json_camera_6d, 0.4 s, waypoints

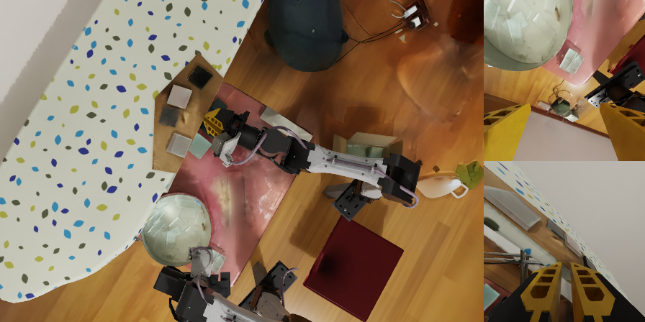R -83 -105 990, -91 -42 4, 29 -69 -67, 9. L -107 336 1108, 1 12 99, 100 -2 0, 93. Camera 1304, 1 -10 -99
{"right": {"position": [-0.083, -0.105, 0.990], "rotation": [-0.312, 0.590, -0.744, 0.289, -0.688, -0.666], "gripper": 0.009}, "left": {"position": [-0.107, 0.336, 1.108], "rotation": [-0.024, -0.993, 0.116, 1.000, -0.025, -0.004], "gripper": 0.093}}

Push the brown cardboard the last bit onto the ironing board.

{"right": {"position": [-0.091, -0.106, 0.984], "rotation": [-0.304, 0.592, -0.747, 0.286, -0.691, -0.664], "gripper": 0.009}, "left": {"position": [-0.106, 0.337, 1.108], "rotation": [-0.022, -0.993, 0.116, 1.000, -0.021, 0.004], "gripper": 0.093}}
